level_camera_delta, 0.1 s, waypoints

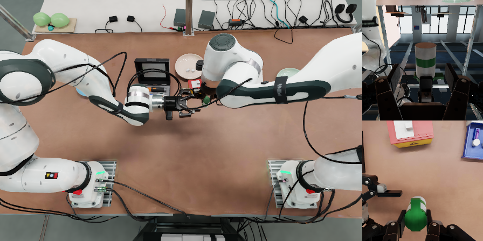R 101 718 350, -1 100 -1, 100 1 -2, 35. L 68 748 344, 100 1 -1, 1 0 100, 69. Camera 940, -3 95 32, 100 3 0

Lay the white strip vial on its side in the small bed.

R500500500501500499465 L524508504500500499499
